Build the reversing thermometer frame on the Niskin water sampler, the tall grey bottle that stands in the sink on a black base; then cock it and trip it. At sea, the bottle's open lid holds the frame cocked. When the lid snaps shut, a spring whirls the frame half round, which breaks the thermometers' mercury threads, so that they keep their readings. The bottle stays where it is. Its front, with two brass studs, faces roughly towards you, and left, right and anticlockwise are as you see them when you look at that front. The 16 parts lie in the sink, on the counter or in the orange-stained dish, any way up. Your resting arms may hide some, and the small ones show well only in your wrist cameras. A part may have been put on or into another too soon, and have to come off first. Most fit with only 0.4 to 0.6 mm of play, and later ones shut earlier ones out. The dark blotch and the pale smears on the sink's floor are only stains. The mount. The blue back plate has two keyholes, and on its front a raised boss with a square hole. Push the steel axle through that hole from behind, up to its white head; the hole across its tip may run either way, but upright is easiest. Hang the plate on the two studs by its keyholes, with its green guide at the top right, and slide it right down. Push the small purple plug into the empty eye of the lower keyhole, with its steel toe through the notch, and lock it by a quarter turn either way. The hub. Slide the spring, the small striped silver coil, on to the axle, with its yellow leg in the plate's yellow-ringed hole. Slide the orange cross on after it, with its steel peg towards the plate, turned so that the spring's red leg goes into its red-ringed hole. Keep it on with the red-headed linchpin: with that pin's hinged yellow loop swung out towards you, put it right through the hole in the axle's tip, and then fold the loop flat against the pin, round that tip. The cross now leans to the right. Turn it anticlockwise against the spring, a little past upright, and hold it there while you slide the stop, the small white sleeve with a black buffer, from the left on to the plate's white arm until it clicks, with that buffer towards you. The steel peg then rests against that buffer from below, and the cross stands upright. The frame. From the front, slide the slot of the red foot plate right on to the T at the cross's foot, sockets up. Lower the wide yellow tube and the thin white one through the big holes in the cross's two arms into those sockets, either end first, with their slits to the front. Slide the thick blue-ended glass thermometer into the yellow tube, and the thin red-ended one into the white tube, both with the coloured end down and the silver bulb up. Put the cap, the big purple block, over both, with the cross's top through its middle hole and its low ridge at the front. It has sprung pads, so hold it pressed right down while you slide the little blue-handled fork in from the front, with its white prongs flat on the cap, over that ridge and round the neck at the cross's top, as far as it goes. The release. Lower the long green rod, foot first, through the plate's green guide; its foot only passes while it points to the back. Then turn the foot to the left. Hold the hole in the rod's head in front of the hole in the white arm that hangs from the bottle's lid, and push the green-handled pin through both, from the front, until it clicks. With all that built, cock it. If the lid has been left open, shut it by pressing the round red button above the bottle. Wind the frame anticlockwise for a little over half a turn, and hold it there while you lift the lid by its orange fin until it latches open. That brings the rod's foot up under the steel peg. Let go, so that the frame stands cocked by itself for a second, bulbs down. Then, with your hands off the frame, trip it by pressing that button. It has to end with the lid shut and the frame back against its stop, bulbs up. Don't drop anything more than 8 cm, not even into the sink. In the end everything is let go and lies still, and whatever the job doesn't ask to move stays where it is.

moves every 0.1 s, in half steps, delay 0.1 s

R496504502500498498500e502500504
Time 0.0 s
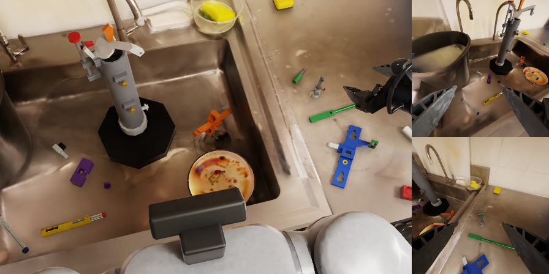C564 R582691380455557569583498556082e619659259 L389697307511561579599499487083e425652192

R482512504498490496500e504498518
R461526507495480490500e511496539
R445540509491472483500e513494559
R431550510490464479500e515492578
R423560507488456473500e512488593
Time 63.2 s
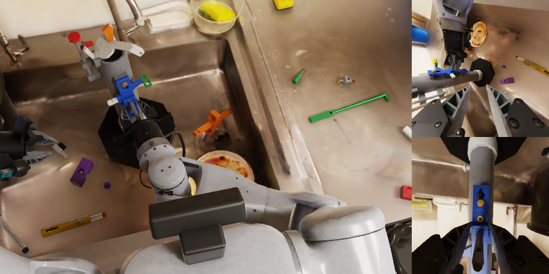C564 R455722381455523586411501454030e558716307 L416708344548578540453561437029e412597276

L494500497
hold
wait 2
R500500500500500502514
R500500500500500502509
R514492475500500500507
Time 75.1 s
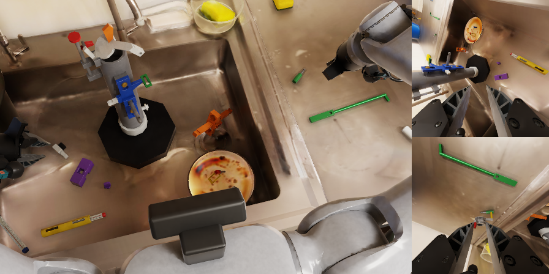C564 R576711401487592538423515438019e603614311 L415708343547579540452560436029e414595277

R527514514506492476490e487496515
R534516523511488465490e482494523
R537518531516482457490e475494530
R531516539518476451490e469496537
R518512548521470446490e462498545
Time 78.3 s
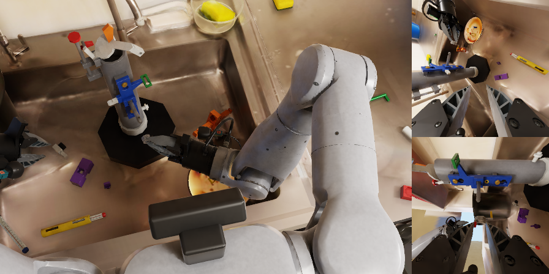C564 R466720356404500530500600502019e553649350 L415708343547579540452560436029e414595277

R493494515
R493496515
R493496515
R495496514
R495496514e486492501
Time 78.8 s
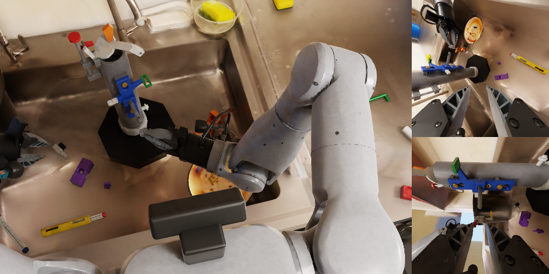C564 R464719359404500529500600502019e552648350 L415708343547579540452560436029e414595277

R495496514e484492501
R493498509
R497498508
R500498504
hold
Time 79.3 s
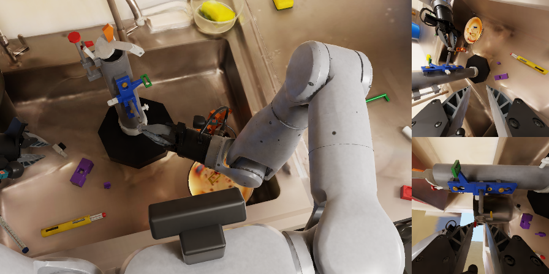C564 R464718361404499529500600502019e550647350 L415708343547579540452560436029e414595277

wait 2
R500500504
R499502506
R499502506502498500490
R501502506
R502502504
R500502502500498500490
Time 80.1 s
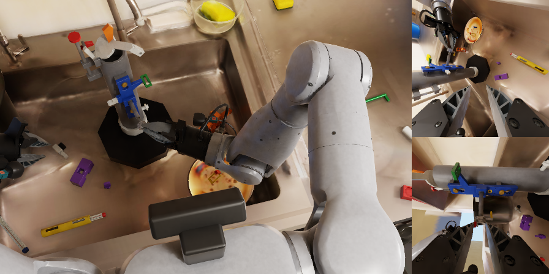C564 R464718363404499529500600503019e550647350 L415708343547579540452560436029e414595277

hold
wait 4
R500502500
R500500502
hold
R498500504
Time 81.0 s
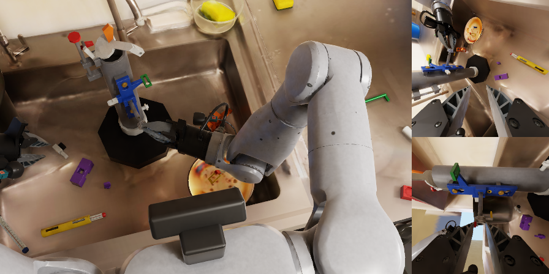C564 R464719363404499528500600503019e550647350 L415708343547579540452560436029e414595277

R497500506
R497500506
R497498506e488494499
R495498508e488494499
R493498509
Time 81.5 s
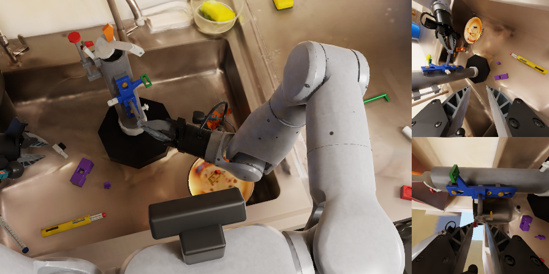C564 R463719364404499528500600502019e549647350 L415708343547579540452560436029e414595277

R493498511
R495498512
R495498510
R493498511
R493498513
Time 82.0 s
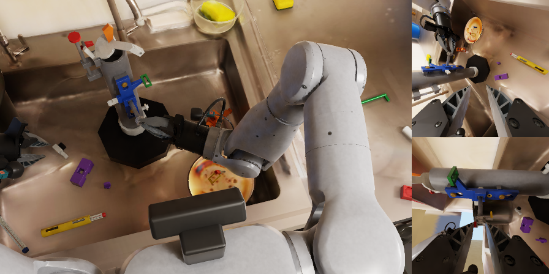C564 R462719367404499528500600503019e548646350 L415708343547579540452560436029e414595277

R495498510
R495498510
R493498511
R493498511
R495498508
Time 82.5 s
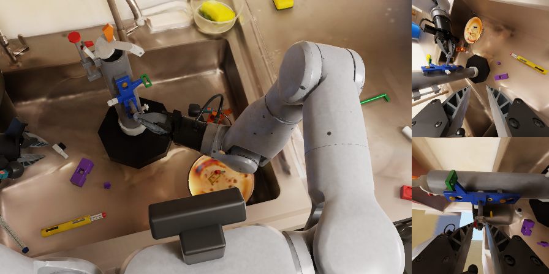C564 R460719369404499528500600503019e547646350 L415708343547579540452560436029e414595277

R495500510
R493500511
R493498511
R495498508
R495498510
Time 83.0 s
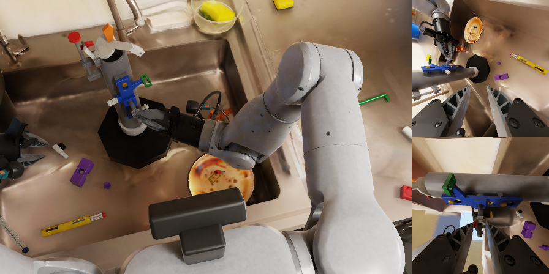C564 R459719371404499528500600503019e547647350 L415708343547579540452560436029e414595277

R493498511
R493498511
R495498510e488496499
R495498510e488496499
R493498509
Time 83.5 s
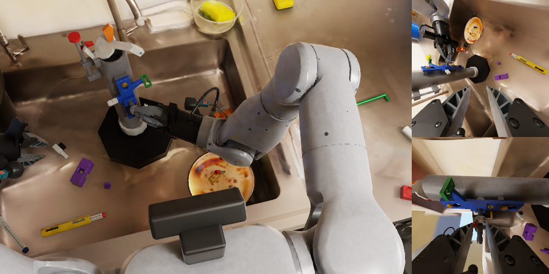C564 R458718373404499528500600502019e545647350 L415708343547579540452560436029e414595277

R493498511
R495500510
R495498506
R497498506
R497498506
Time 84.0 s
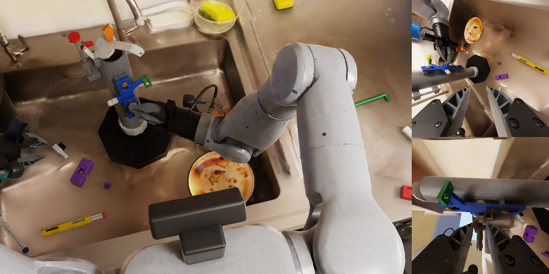C564 R457718375404499528500600503019e544647350 L415708343547579540452560436029e414595277

R495498508
R495498508
R495498508
R495500508
R495498510
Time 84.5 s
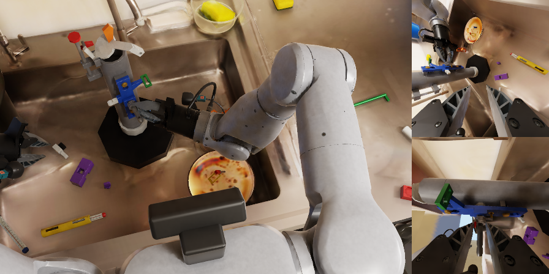C564 R456718376404499528500600503019e544647350 L415708343547579540452560436029e414595277

R495498510
R495498508
R500500500
hold
hold
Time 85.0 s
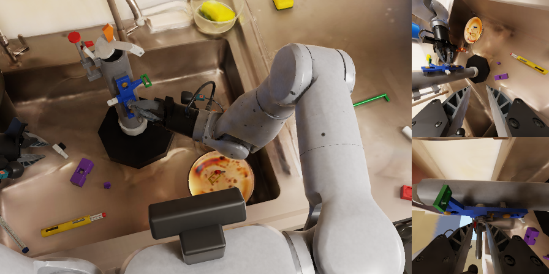C564 R456718377404499528500600503019e544647350 L415708343547579540452560436029e414595277

hold
hold
R500500500498500500514
R500500500500498500510
R529500492500498500507
R558500483
